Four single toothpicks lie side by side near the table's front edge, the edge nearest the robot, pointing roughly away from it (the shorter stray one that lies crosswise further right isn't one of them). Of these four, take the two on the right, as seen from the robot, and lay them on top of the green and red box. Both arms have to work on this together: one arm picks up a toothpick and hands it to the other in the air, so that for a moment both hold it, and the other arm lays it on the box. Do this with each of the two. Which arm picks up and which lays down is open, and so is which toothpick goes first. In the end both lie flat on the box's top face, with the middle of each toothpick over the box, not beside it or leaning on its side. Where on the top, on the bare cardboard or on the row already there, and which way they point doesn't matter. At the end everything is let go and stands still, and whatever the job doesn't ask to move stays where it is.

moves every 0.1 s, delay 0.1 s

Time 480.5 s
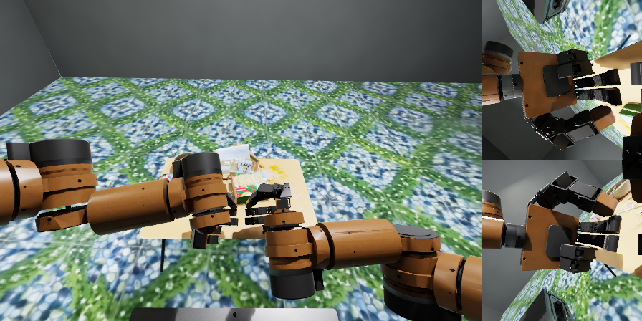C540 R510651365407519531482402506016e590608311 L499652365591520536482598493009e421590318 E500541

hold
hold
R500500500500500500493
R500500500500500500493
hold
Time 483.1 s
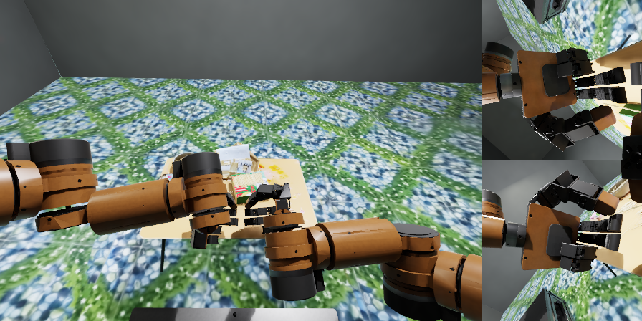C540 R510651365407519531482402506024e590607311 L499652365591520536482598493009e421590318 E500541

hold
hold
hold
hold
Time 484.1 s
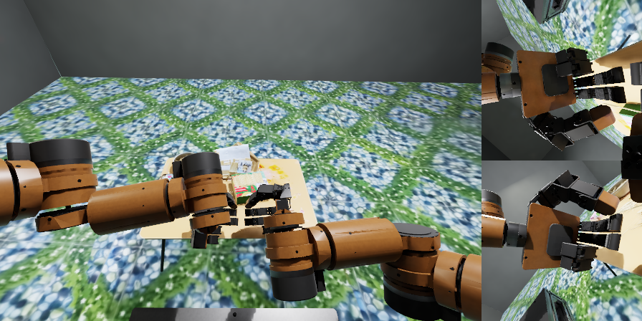C540 R510651364407519531482402506024e590607311 L499652365591520536482598493009e421590318 E500541

hold
R500500500500500500492
R500500500500500500492
hold
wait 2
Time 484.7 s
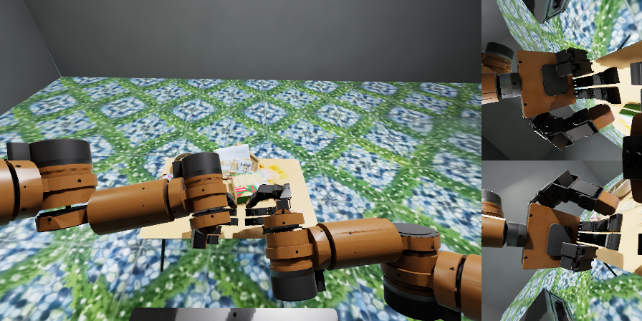C540 R510651364407519531482402506017e590607311 L499652365591520536482598493009e421590318 E500541

R500500500500500500492
R500500500500500500492
hold
hold
hold
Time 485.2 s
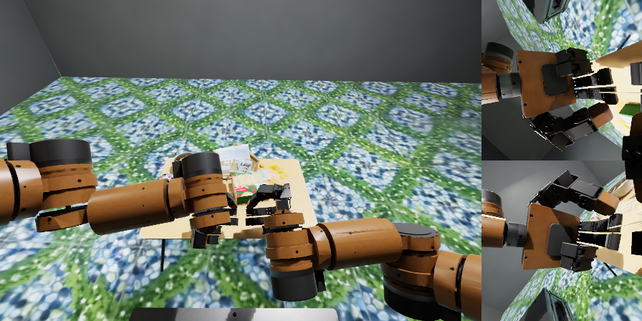C540 R510651364407519531482402506006e590607311 L499652365591520536482598493009e421590318 E500541

hold
hold
hold
hold
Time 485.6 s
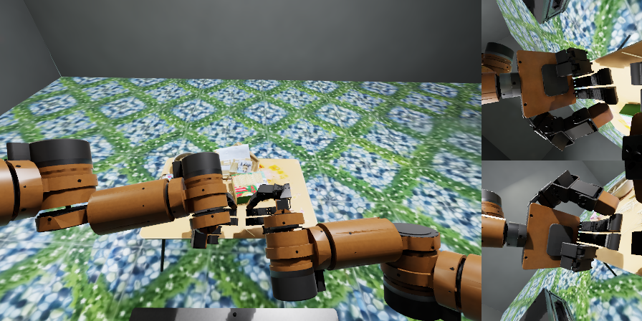C540 R510651364407519531482402506006e590607311 L499652365591520536482598493009e421590318 E500541

hold
hold
R516501501500498501518 L496500499500500500517
R532501502500497502518 L492500498500500500517
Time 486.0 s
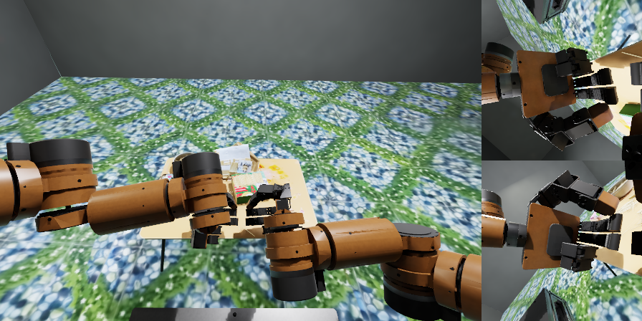C540 R511651364406519530482402506012e593608312 L499652365591520536482598493015e420590318 E500541

R546502503500496502506 L490501497500500500505
R552501503500495502500 L489501496
R555502503499495502500 L488501496e487513502
R554501503499495503500 L487501496e487514501
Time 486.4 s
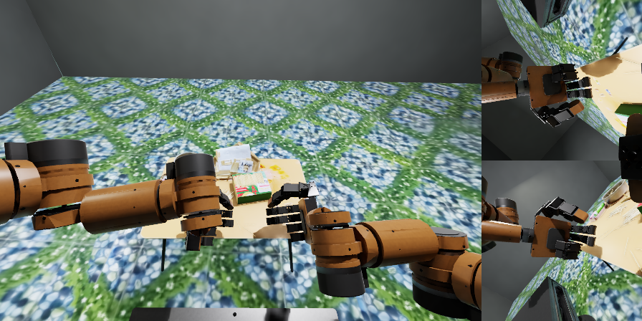C540 R530650365404516523485401505025e614615315 L495652363591519536482598493025e417592320 E500541

R548501504500496503500 L489501496
R542501503500497502500 L491500497
R523501502e523505490 L495501499
R507501501e503506493
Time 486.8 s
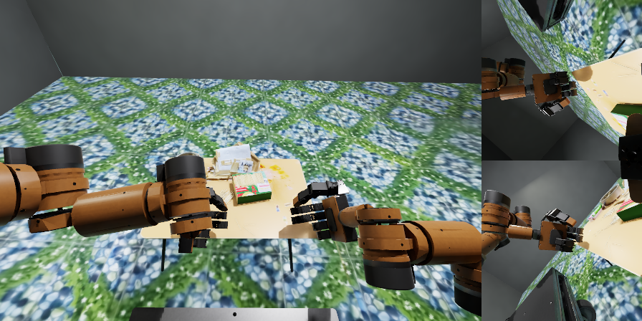C540 R548651367402512517488401504025e636617314 L491652362591519536482598493025e413595320 E500541

hold
hold
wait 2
L496500500
L493500501
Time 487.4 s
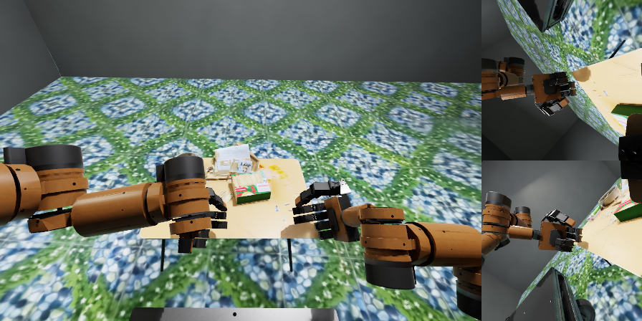C540 R549651367402512517488401504025e637618312 L490652362591519536482598493025e412595321 E500541

L491500501
L490500501
L489501501499499499500
L489501500498498498500
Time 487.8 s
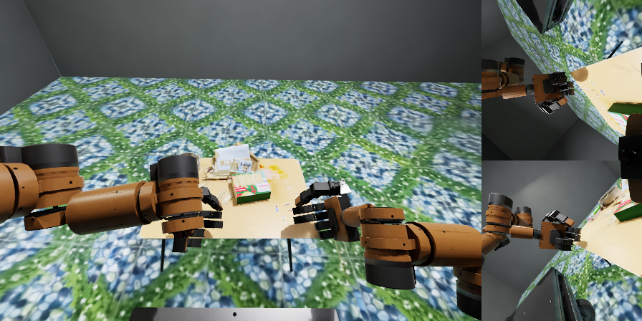C540 R549651367402512517488401504025e637618312 L486652362591519536482598493025e408596322 E500541

L489501494494494494500
L489501488490490490500
L490502482488488489500
L492502479488488489500
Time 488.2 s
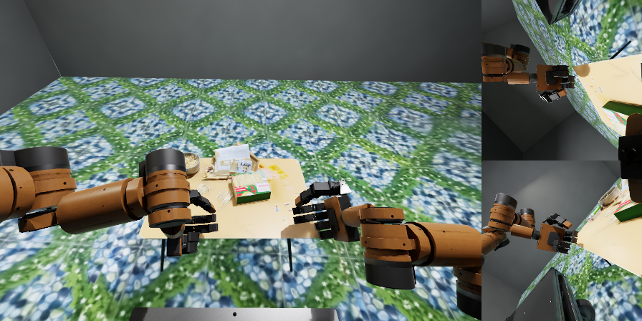C540 R549651367402512517488401504025e637618312 L482652358588514545495598481025e403600322 E500541

L500503479485486486500
L507504480482482483500
L521510479479480480500
L534515478477478478500
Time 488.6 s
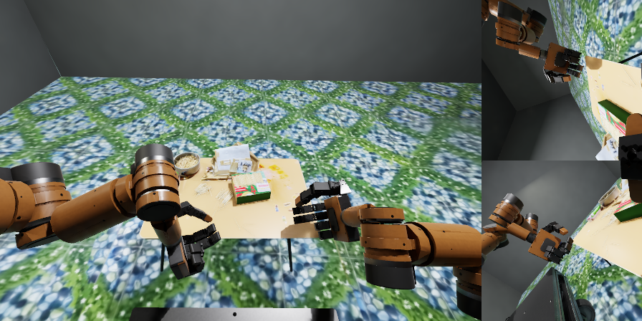C540 R549651367402512517488401504025e637618312 L484653350577507563525588460025e402607317 E500541

L541517479477478479500
L546518480477478479500
L541515484477478478500
L536512487477478478500
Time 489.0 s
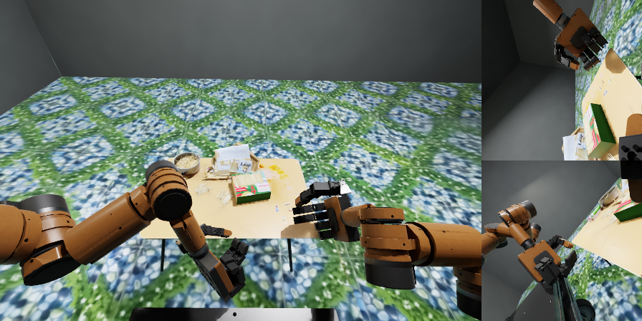C540 R549651367402512517488401504025e637618312 L502660342554510584566557451025e408615305 E500541

L523508494481481482500
L512504498484484486500e493509491
L507502502486487488500e490506498
L505501505489489489500
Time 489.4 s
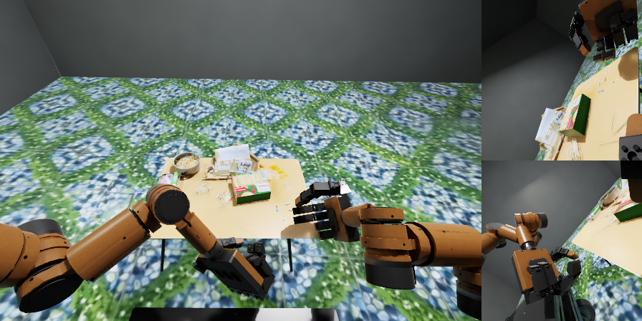C540 R549651367402512517488401504025e637618312 L511662340534522591589523461025e409621297 E500541

L504501505490489490500
L503501504490490491500
L501503503493494494500e490503503
L500506501496497496500e488501508
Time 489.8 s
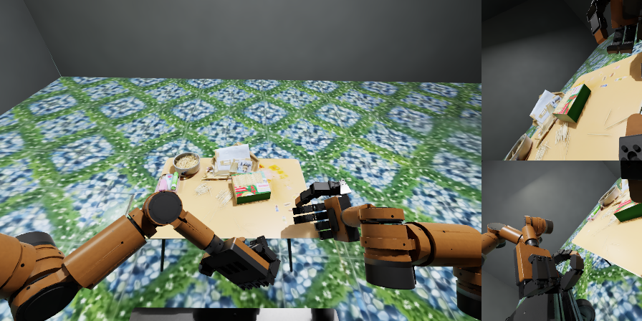C540 R549651367402512517488401504025e637618312 L513662342524532592596505473025e407623293 E500541

L499507502498498498500
L500507501498497498500
L500504501
Le497499504
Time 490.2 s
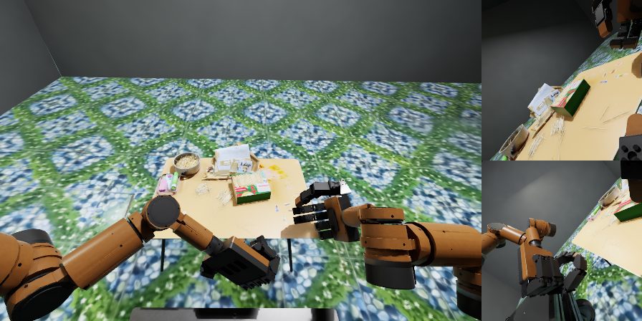C540 R549651367402512517488401504025e637618312 L513665342522534592597500477025e404624294 E500541

Le498499505
hold
L500497500498499500507
L501495500497498499507
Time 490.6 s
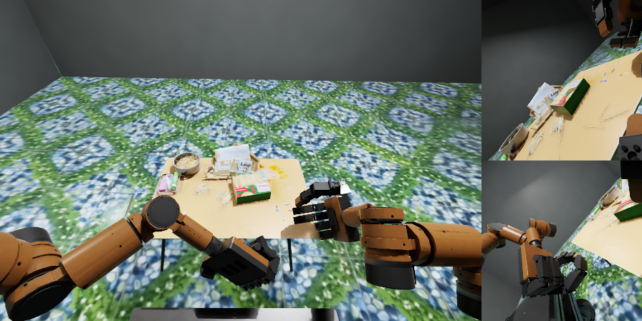C540 R549651367402512517488401504025e637618312 L512665342521535591597500478027e403624295 E500541

L501495500496497498500
L500496500495496498500e496499507
L501497501488490496500e497500503
L500498502481484494500
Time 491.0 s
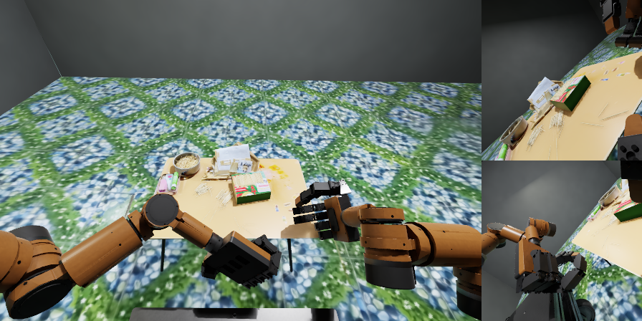C540 R549651367402512517488401504025e637618312 L513663342518540590598496482032e403624296 E500541

L500499501476480491500
L500500501473478490500
L499500501472477490500e500505488
L499499502472477490500e497505490
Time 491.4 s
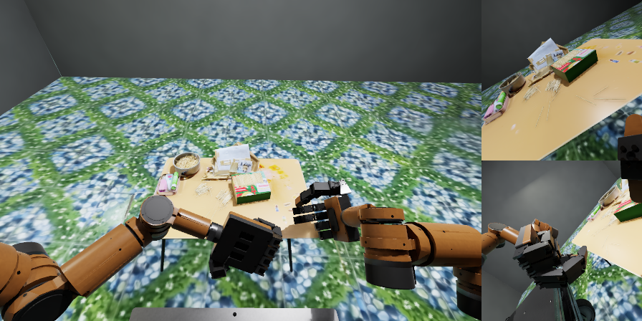C540 R549651367402512517488401504025e637618312 L513662343498572569596483521032e405626289 E500541

L498500504475480491500
L498499504477481492500
L498499506477481492500
L498498508478482492500e495503498
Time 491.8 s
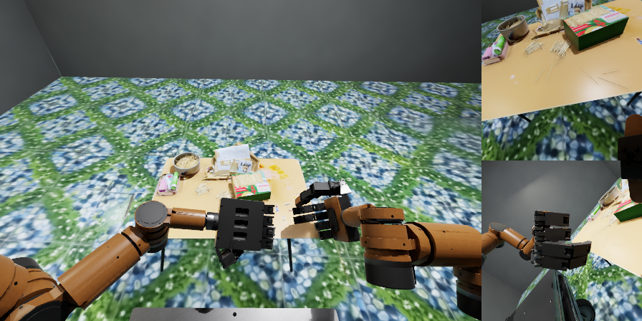C540 R549651367402512517488401504025e637618312 L512662345493593535581485556032e406628284 E500541

L498498508479483493500e491503502
L497499510481484493500
L498499510482484493500
L499500508482485494500
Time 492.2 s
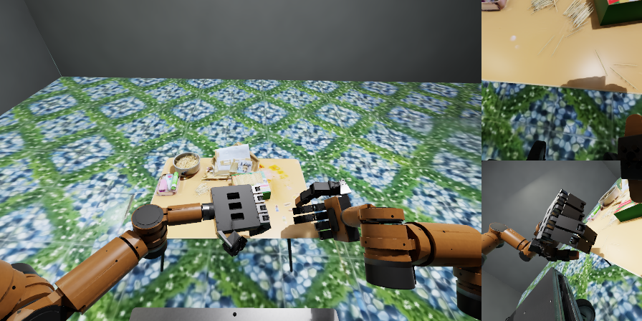C540 R549651367402512517488401504025e637618312 L511661348498600506565497576032e405628282 E500541

L500504507489491496500e492501509
L500507507495496498500e486501515
L499510507497498500500
L500510507497498499500
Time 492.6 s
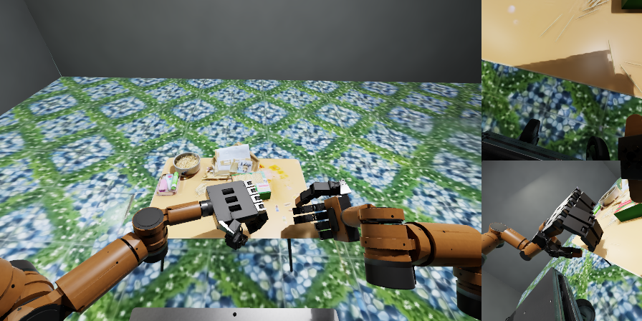C540 R549651367402512517488401504025e637618312 L510663352505599488553508585032e404628283 E500541

L501505503
Le495500505
Le494501505
hold
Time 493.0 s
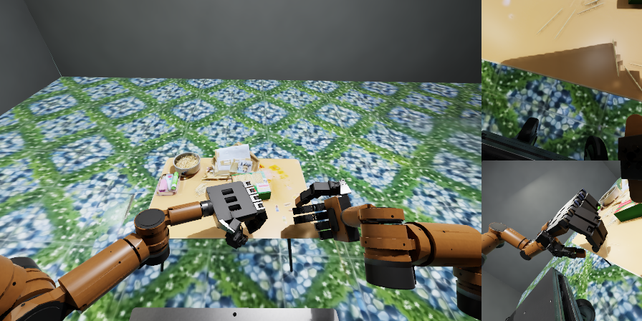C540 R549651367402512517488401504025e637618312 L510665353506599486551509585032e404628284 E500541

hold
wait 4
L499505500
L499511500
L500513499
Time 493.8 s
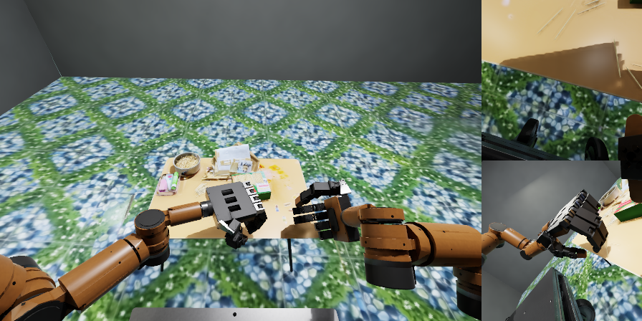C540 R549651367402512517488401504025e637618312 L510667354506599486551509585032e404628284 E500541

L500512498e496500503
L500509499e493501505
L499507500
L500505500
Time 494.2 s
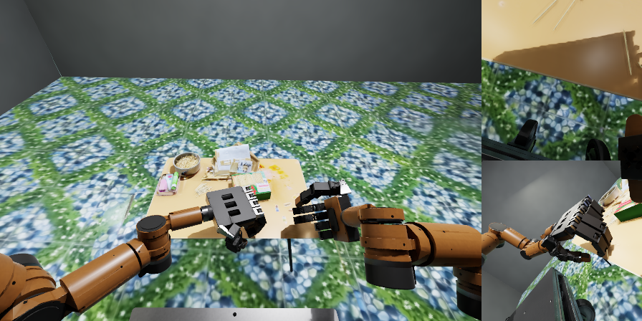C540 R549651367402512517488401504025e637618312 L510671353506599486551509585032e403628285 E500541

L500505499
L500503499e496500503
Le495500504
hold
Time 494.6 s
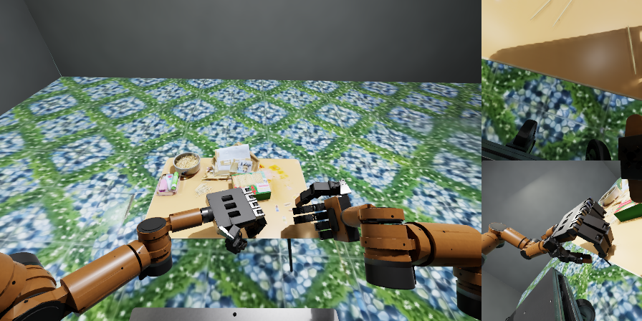C540 R549651367402512517488401504025e637618312 L510672353507599485551509585032e403628285 E500541

hold
hold
hold
hold
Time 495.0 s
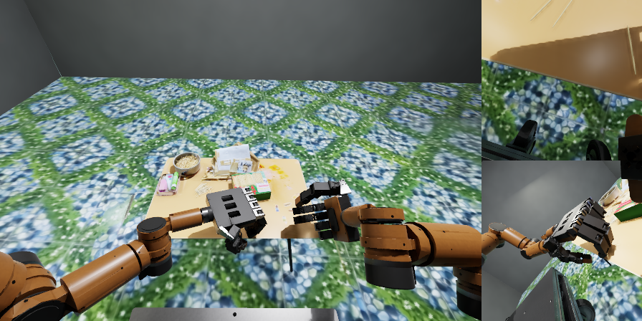C540 R549651367402512517488401504025e637618312 L510672353506599486551509585032e403628285 E500541

L500496500
L500492500
L498495500
L495500499
L496503499e491502503
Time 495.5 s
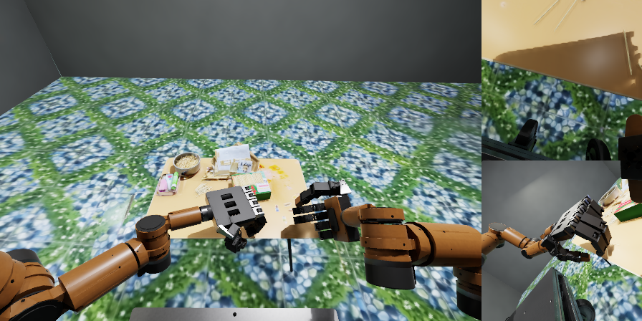C540 R549651367402512517488401504025e637618312 L509670353506599486551509585032e401628286 E500541

L499505499e494500504
L500504499
L500503500
hold
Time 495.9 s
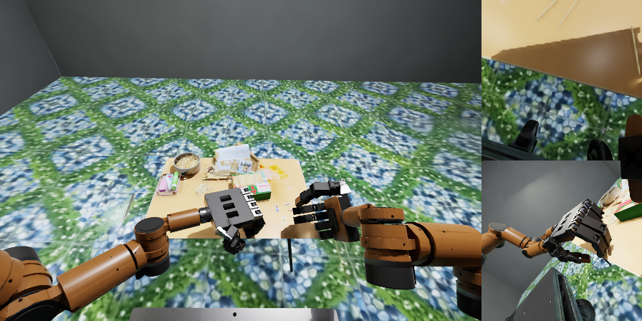C540 R549651367402512517488401504025e637618312 L509672353506599486551509585032e399629287 E500541

hold
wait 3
L500501500
L498501499500505500500
L497501498500509500500
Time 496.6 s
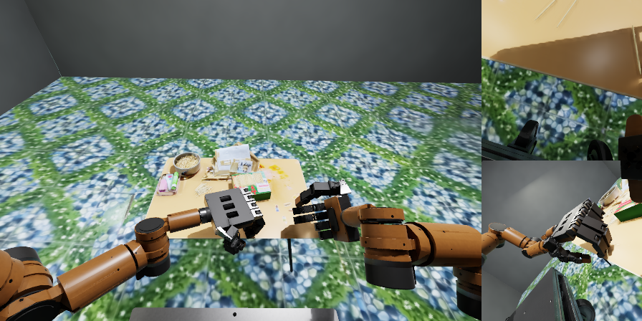C540 R549651367402512517488401504025e637618312 L509672352506599485553509584031e399628288 E500541

L494501499501513501500
L492500498501517500500
L491499500500519500500
L491499500500520500500e509472541
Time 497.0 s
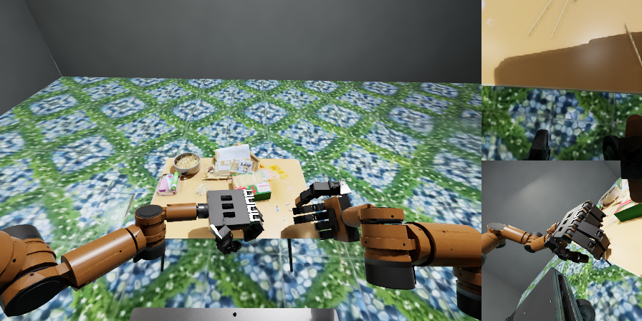C540 R549651367402512517488401504025e637618312 L506673350503599485571509570031e398623299 E500541

L493499502501517500500
L494499502500514500500
L497498501500510500500
L499498501500505500500
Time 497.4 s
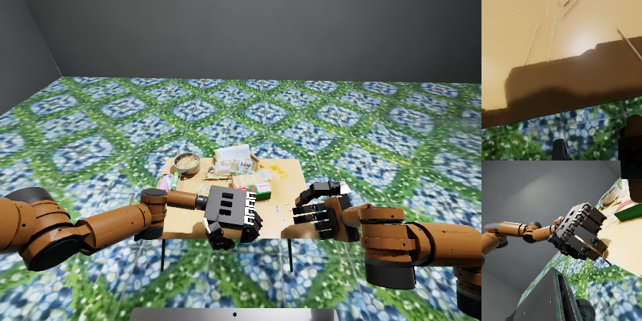C540 R549651367402512517488401504025e637618312 L503673350499599485585509551031e404612313 E500541

hold
hold
hold
hold
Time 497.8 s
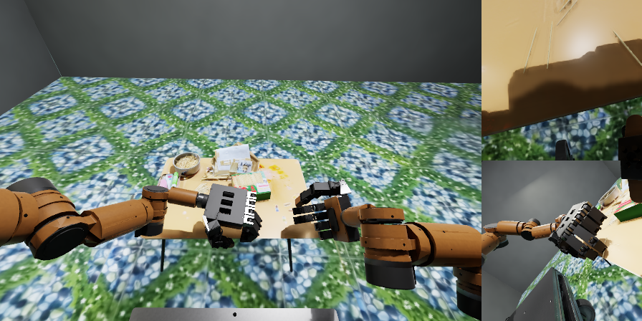C540 R549651367402512517488401504025e637618312 L503673351498599485587509549031e408607316 E500541

hold
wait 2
L499500499500505500500
L497500498500509500500
L500495497497509500500
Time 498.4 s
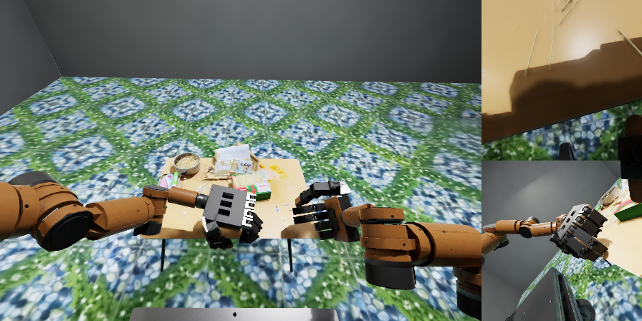C540 R549651367402512517488401504025e637619312 L502673350497599486589509544032e411603319 E500541

R499502500 L497502501499509500500
L499500502500507499500
R500497500 L500501502500505499500
R500494500 L500502502
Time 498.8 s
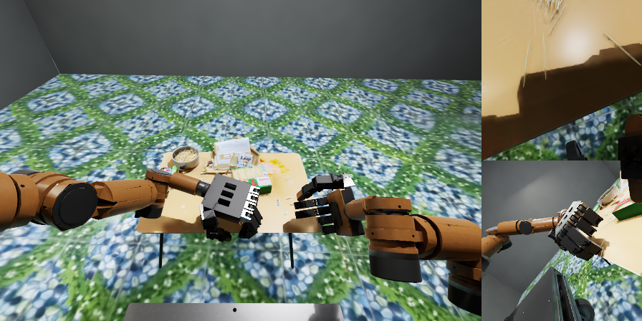C541 R548643363403512519488401505025e632616309 L499663347495599485594509532032e411594323 E500541

R500493500e497496499 L500502501e502495502
R501491499e498492498 L500495500e501490502
R501491499 L501486500
R500494500 L500493500
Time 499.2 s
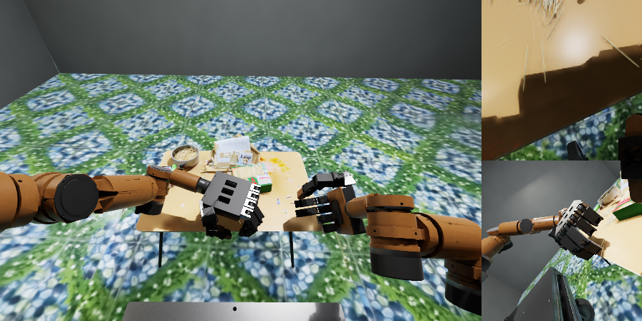C540 R548639364402512517488401504025e633614313 L500658347496599485594509532032e413589324 E500541

R500498500
Le500506497
Le499510495
L499502499
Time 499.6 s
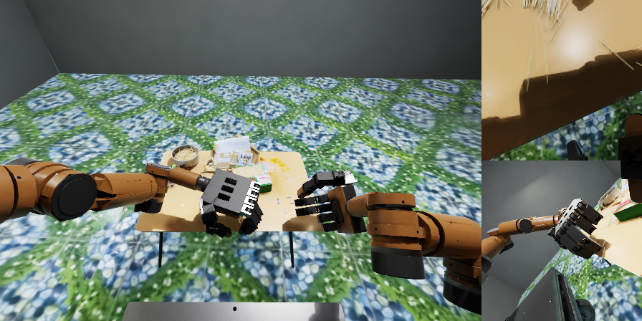C540 R548638364402512517488401504025e633614313 L500657348496599485594509532032e413587324 E500541

hold
hold
hold
hold
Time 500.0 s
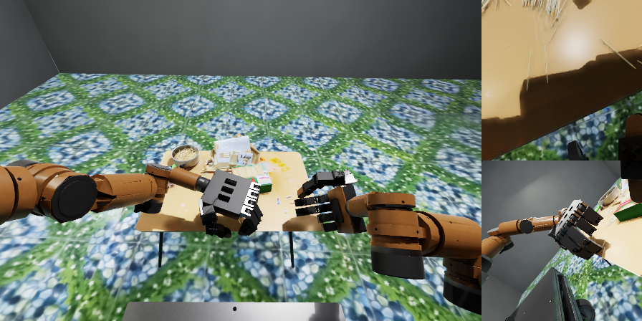C540 R548638364402512517488401504025e633614313 L500657348496599486594509532032e413588324 E500541

hold
hold
hold
L503498499500492500500
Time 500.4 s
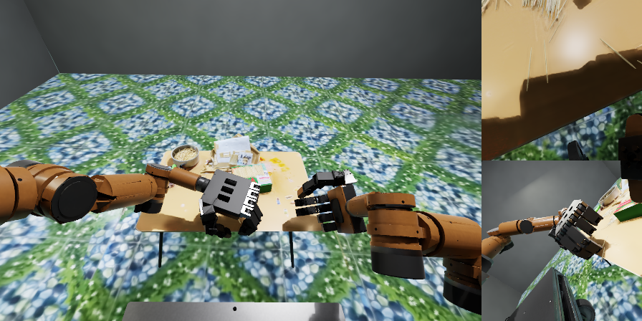C540 R548638364402512517488401504025e633614313 L500657348496599486594509532032e414585324 E500541

L506496498500483500500
L503496503500474503500e524421505
L507494499499470502500e507435509
L513493495498467500500
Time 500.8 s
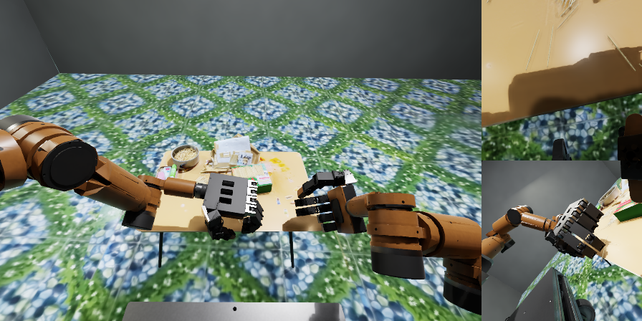C540 R548638364402512517488401504025e633614313 L502657348499599486585508552032e420567326 E500541

L517493496497464499500
L516495498497465499500
L515498499498467499500
L513499499498471499500e513517492
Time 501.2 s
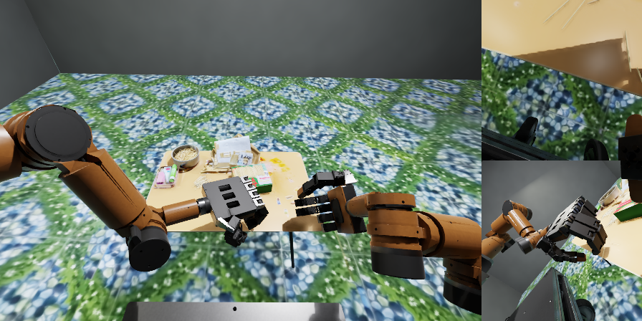C540 R548638364402512517488401504025e633614313 L509655349507599488542508591032e421557328 E500541

L511499499498476499500e507523495
L506500499498487499500
L503501498
hold
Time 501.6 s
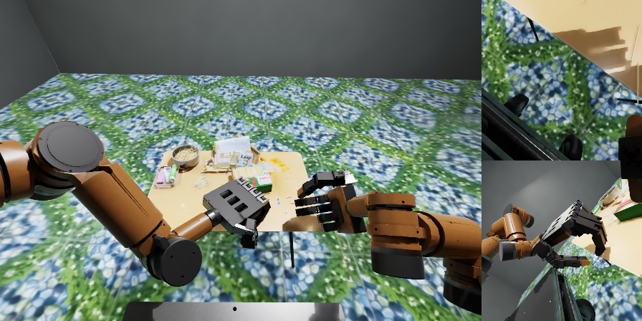C540 R548638364402512517488401504025e633614313 L512655349511599489516509598032e425562325 E500541

hold
hold
L497498498500510500500
L494496495500520500500
L489495498501527500500e459491528
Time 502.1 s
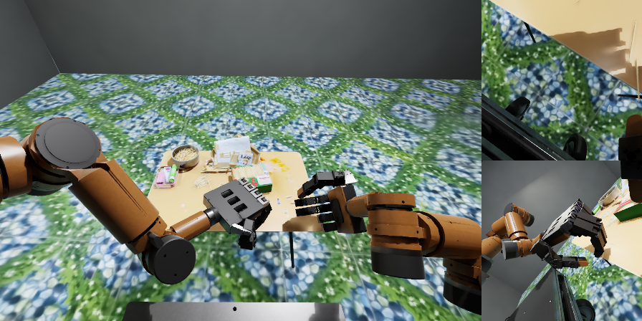C540 R548638364402512517488401504025e633614313 L512655347510599487527509596032e422561327 E500541

L487495498501531500500e451496530
L484495501500532501500
L484495502501534501500
L484496505502534500500e474516509
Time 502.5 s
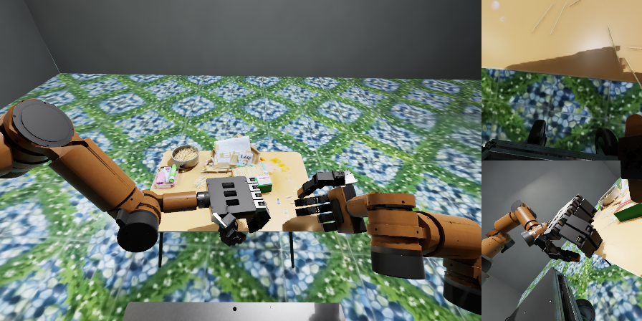C540 R548638364402512517488401504025e633614313 L508652345505598483564510576032e407558336 E500541

L484498504502533501500e491527501
L485500505502531501500
L486502504503527502500
L493503501502514501500
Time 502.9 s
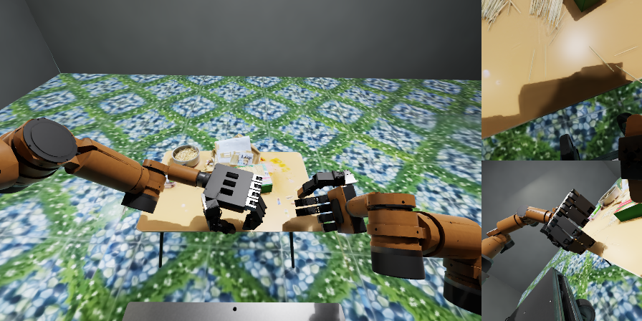C540 R548638364402512517488401504025e633614313 L502649347497599484594509534032e405569336 E500541

L499503501
hold
hold
hold
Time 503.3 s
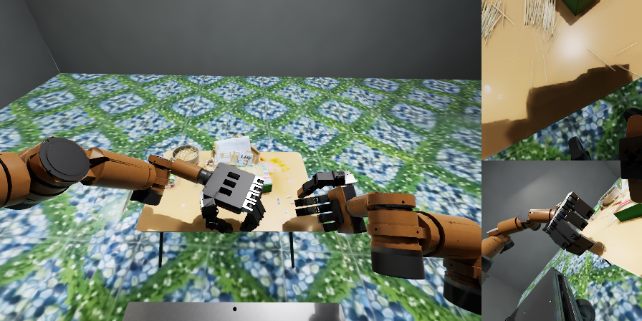C540 R548638364402512517488401504025e633614313 L501650347495599485596509527032e409576332 E500541

L500501501e501500499
L500503503e503505496
L499505506500499501500e507510493
Re500498499 L498507507500499502500e509517488
Re501495499 L499505505e510521485
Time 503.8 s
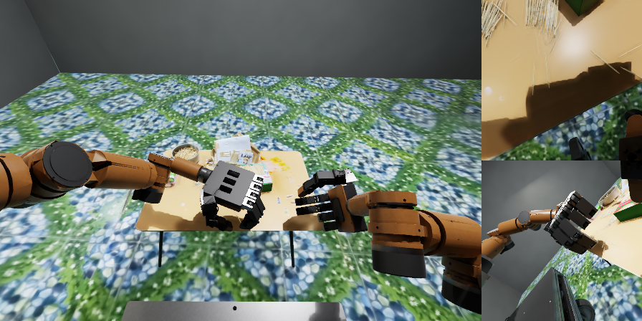C541 R548641364402512518489401505025e632617312 L501654349494599485596510527032e411582332 E500541

L500503503e510523482
L500500499e510522481
L500496496e511521479
L501493494e511518479
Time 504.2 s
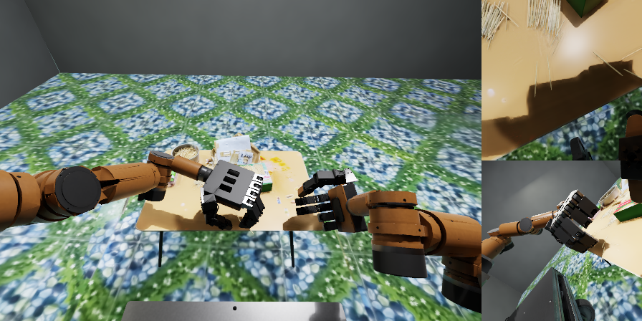C541 R548641364402512518489401505025e632617312 L501654349493599485596511527032e415591325 E500541

L501491493501500499500e508514482
L500494493501501499500e506510487
L500495495e504506493
L500498498e502504497
